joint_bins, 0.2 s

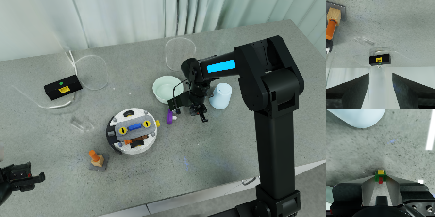R joints 6 129 79 -38 0 -83, 391 -213 17, 0 0 -100, -100 1 0, 19. L joints 25 46 28 -29 22 22, 249 302 213, 71 -6 -71, 9 100 0, 36. Camera 28 15 713, 50 -15 -85, -26 -96 1

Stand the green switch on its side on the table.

129 119 128 117 128 122 0 128 128 128 128 128 128 112
